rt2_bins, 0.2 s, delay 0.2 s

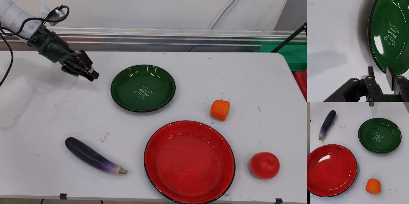R 527 257 88, 23 -64 -73, 8 -74 67, 26. Camera 141 -191 627, 55 31 -77, 48 -88 -1

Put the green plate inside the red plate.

0 132 122 121 123 136 148 180
